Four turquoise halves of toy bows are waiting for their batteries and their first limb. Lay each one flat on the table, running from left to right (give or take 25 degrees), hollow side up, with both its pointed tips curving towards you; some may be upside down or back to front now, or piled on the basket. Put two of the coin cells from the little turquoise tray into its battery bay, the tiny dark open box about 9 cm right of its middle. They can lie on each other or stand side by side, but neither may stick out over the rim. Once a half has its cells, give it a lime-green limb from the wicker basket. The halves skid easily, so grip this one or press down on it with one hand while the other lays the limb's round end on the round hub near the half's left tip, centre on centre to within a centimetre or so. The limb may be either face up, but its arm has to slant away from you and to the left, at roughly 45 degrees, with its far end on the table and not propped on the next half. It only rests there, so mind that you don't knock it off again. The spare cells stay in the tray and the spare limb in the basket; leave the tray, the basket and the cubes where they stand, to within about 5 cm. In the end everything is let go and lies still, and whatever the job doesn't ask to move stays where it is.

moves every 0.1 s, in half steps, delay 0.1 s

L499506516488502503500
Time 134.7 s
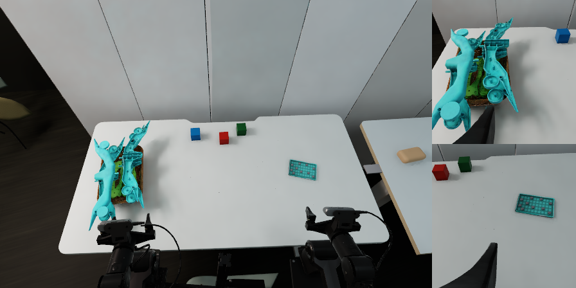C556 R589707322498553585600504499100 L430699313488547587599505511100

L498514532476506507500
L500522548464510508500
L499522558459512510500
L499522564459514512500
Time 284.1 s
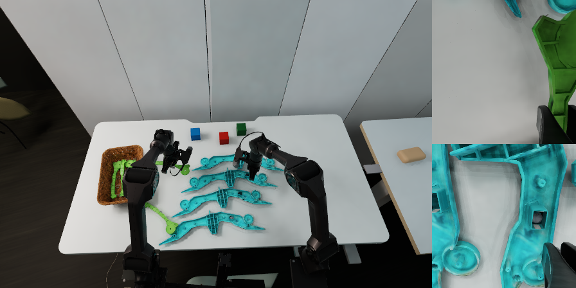C556 R540763388499600500524500597009 L447756392499600500470500405015

R476504497 L546516498498552500490
R482506501 L540520498498548502490
R488508503 L532524498498540502490
R492508508 L524524497498532500490
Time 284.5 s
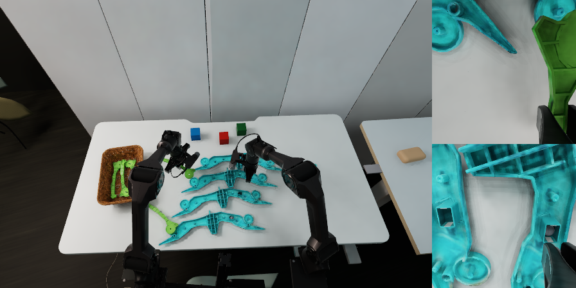C556 R536764385500600499525501597009 L454758392499600500446499416015

R496504510 L516518497500522500490
R493502512 L508518496500514500490
R493502512 L502518496500508500490
R493502512 L500522492
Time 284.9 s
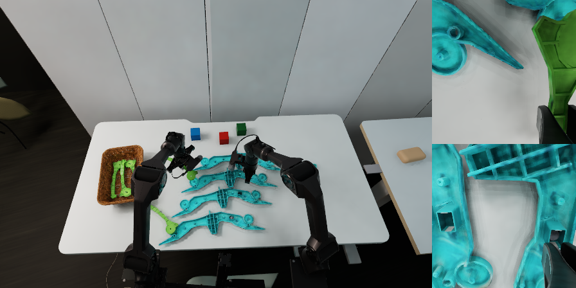C556 R536766385500600498525502597009 L457761393500600501437501422015

R493502512 L498524490
R493502512 L498526492
R495502512 L498522490
R495500512 L498516490
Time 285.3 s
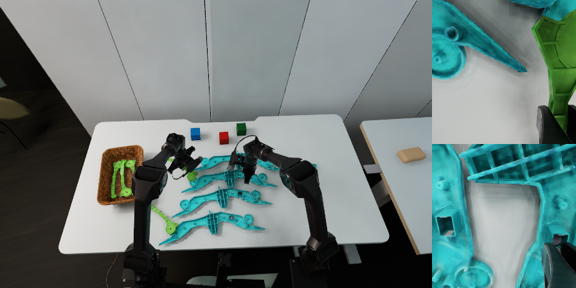C556 R535767385500600498525502597009 L457764394500600502437501422015

R497498512 L498510490
R498496510 L498508490
R498496510 L498506490
R498496510 L498506492
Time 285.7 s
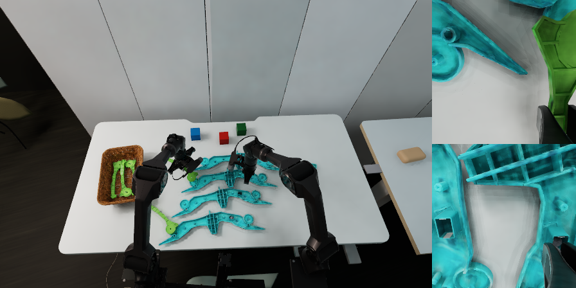C556 R535767385500600498525502597009 L457765393500600502437501423015

R498496510 L498504494
R500498508 L498502496
R500498504
hold
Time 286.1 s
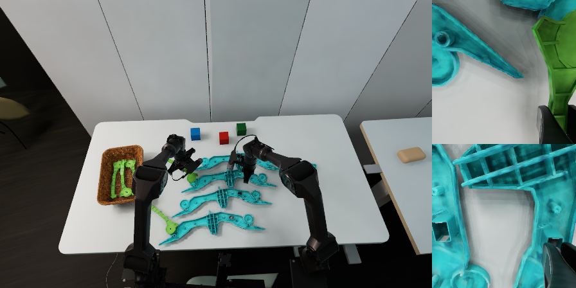C556 R535767386500600500526500597009 L457766393500600501436500423015

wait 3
R498500500
R498504500
R498506500
R498508500
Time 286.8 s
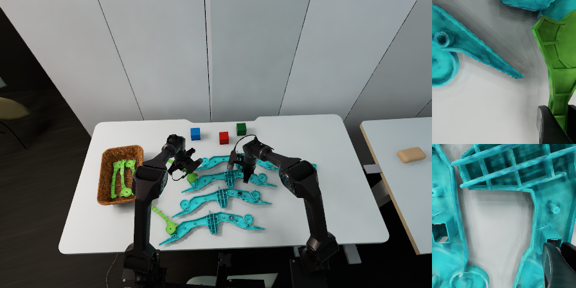C556 R534767386500600500526500597009 L457766393500600501436500423015

R498508502
R500506502
R500506502
R500506502
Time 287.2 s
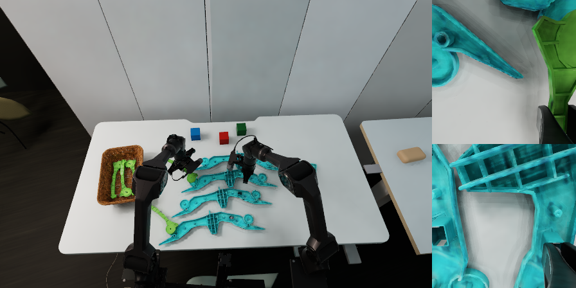C556 R534768386500600500526500597009 L457766393500600501436500423015

hold
hold
hold
R500502500500500500523 L504504500
R500502500500500500523 L508510502
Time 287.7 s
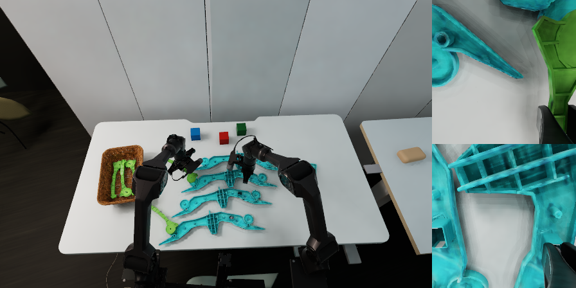C556 R534768387500600500526500597011 L457766393500600501436500423015

R500502500500500500517 L512514503498502502490
L514514505
L514508507
R502504498 L510502506
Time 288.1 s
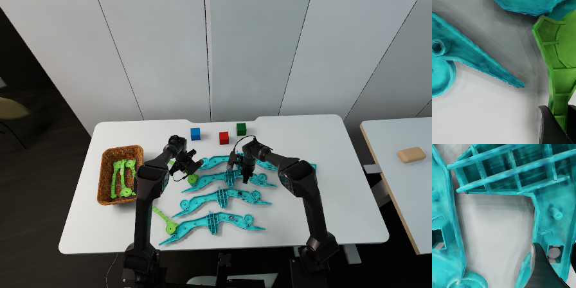C556 R534769387500600500526500597030 L458768392499600499435499424015

R502510496 L506498506
R502514496 L504496506
R502520496 L506496506
R502518496 L504498504
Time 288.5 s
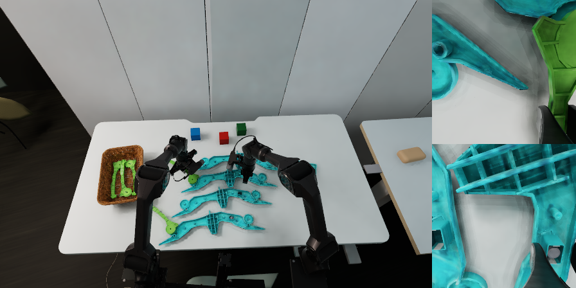C556 R534769387500600500526500597030 L458768393499600499434499424015

R502518496
R502518496
R502518494
R502518494
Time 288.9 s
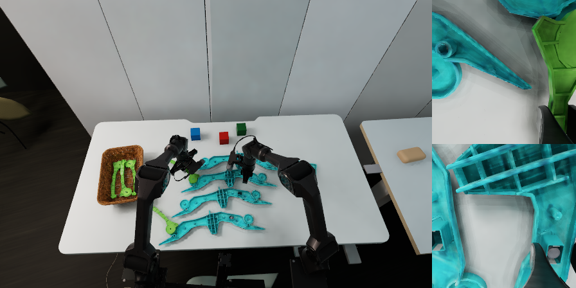C556 R534769387500600501526499597030 L459768393499600500435499424015

R502518494
R502518494
R502518494
R502518494 L500502500
R502518494 L500506500
R502518494 L500510500
R502518494 L500512502502502498490
R502518494 L500512502
R502518494 L500514504
R502518494 L498516502
R502518494 L500500500500500500490
R504518494
R504518494
R502518494
R502518494 L500502502502500500517
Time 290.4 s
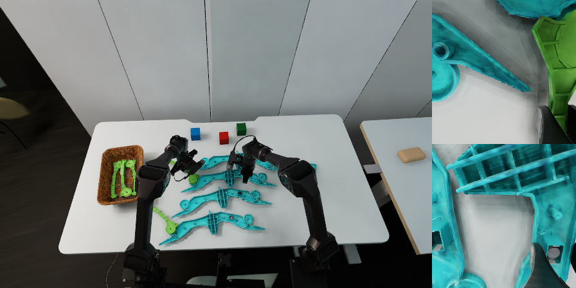C556 R534769387499600501526499597030 L459769393499600499435499424015

R502518494 L500502502502500500517
R502518494 L500502502502500500514
R502518494
R504518494 L500480500
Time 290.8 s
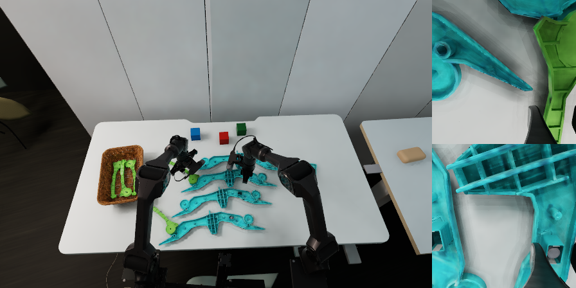C556 R534769387499600501526499597030 L459769393499600500435499424030

R504518494 L500458498
R502498494 L490432498500490498500
R502480496 L480410499502482498500
R522462505498500498489 L466416502504468496500
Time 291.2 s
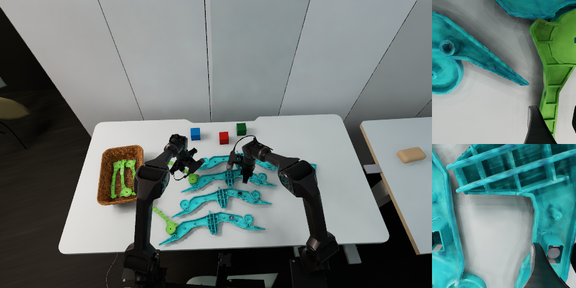C556 R534769387499600501526499597030 L459764393499600500436499423031

R541444514500500498489 L454434506506456494500
R553450521500498500494 L446450505506448492500
R557466525 L446458501504446492500
R555484523 L448460499504446490500
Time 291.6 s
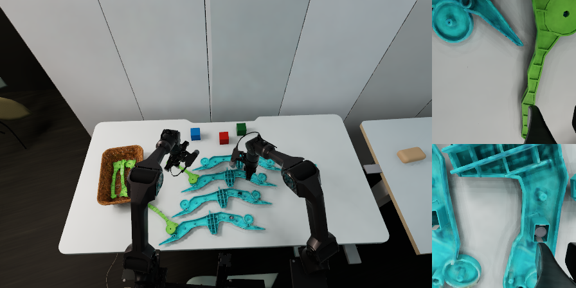C556 R538764389500600501526499597020 L452755394500600503453503412031

R551490518 L450460500506448490500
R551490516 L450460498506448490500
R551490514 L450460500508446490500
R551492512 L450460500508446490500
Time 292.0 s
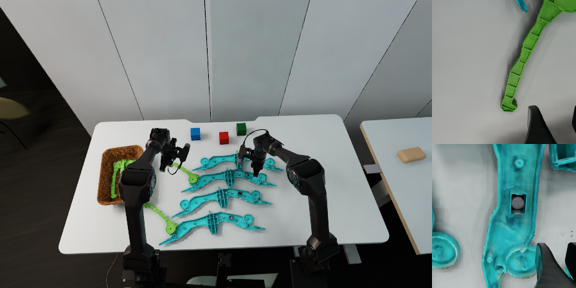C556 R546764393500600501525499597020 L444750393501600505479506402031

R551492512 L452460500509446488500
R552494510 L452460500509446488500
R552494508 L452460498509446488500
R550496506 L452460496511446488500
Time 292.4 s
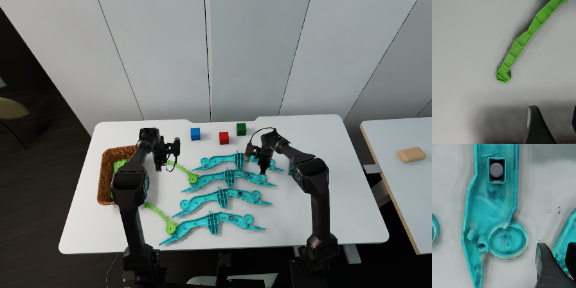C556 R554764396501600501525499597020 L436745393502600509508509401031

R550496506 L452460494511448488500
R550496506500498500500 L450460494511448488500
R550496506 L452460494511448488500
R550496506 L452460492511446488500
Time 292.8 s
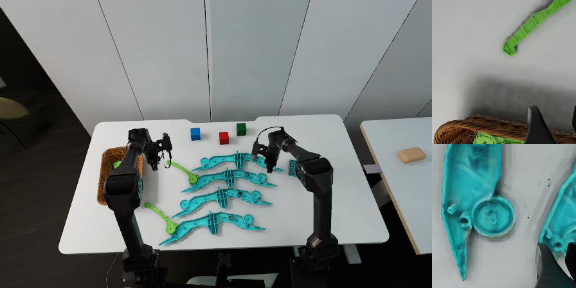C556 R562764397501600500525500597020 L428740391503599514535512407031

R552496505 L452460490511446488500
R554496505 L452462490511446488500
R554496503 L455462488511448486500
R552496503 L455462488513448487500
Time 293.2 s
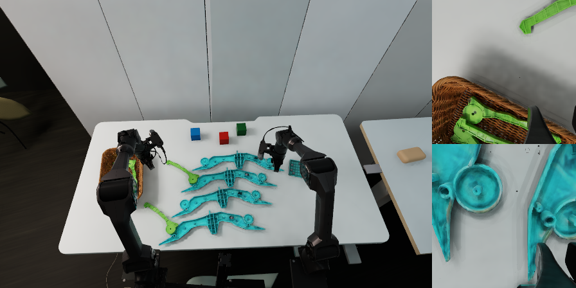C556 R569765399501600500525500597020 L422736389502598518557513419031

R552496501 L455462486513448487500
R550496500 L455462486513446487500
R548496500 L455462484513446487500
R546496500 L457462484513446487500
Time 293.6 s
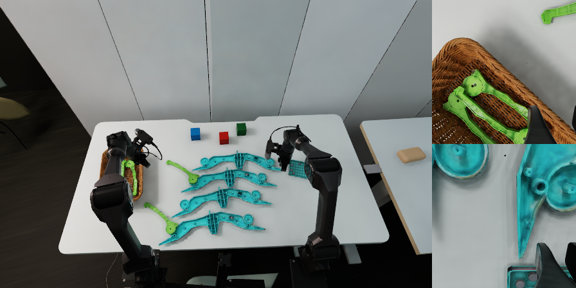C556 R579766400501600500524499597020 L414731386502597523580513441031

R542496498 L457462482513448487500
R540496500 L459462482513448487500
R540498500 L457462480515448487500
R536498500 L459464480515448487500
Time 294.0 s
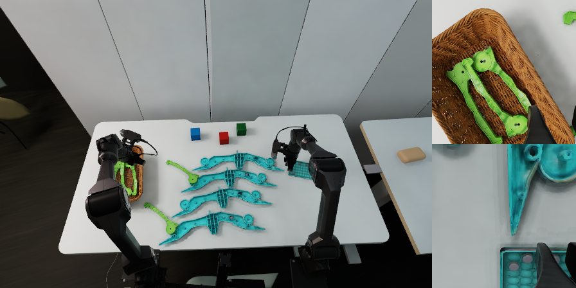C556 R586766400501600500524500597020 L407727383500596527593510466031

R530496499498500502500 L461464480515450489500
R518496501 L473472487510464490500
R512496501 L477474489510468490500
R510498498 L479476489510470492500
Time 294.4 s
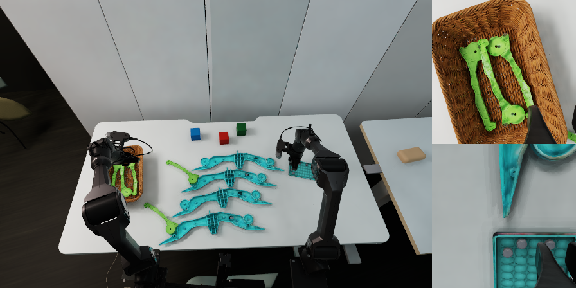C556 R590766401501600501524499597020 L402723380497595531599506489031

R510500496 L479476489510470492500
R510500496 L480476491510474492500
R510500496 L480478493510478494500
R510498498 L482480493510480494500
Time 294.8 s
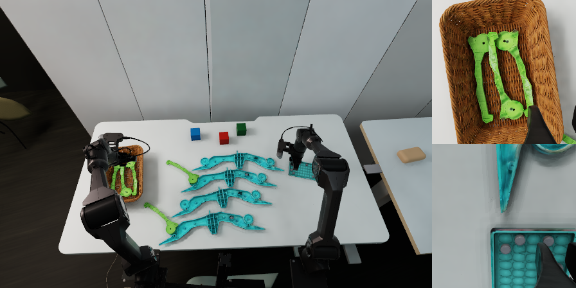C556 R591766401501600501524499597020 L400721378496595532600504501031

R510498498 L482480493510480494500
R510498498 L482478493510478494500
R506498496 L488480495508484496500
R504498496 L492484500506490498500
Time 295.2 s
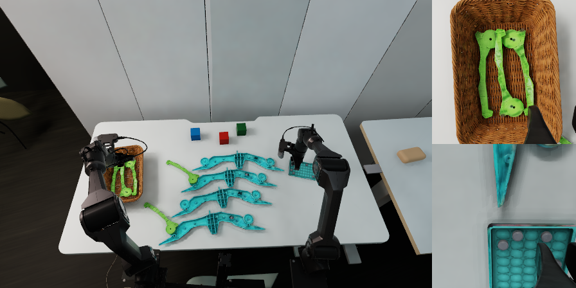C556 R593766402501600501524499597020 L397720376495594534599501511031

R502498496 L496488502506494498500
R500498496 L496488502506496498500
R500498496 L496488502506496500500
R500498494 L496488502506496500500
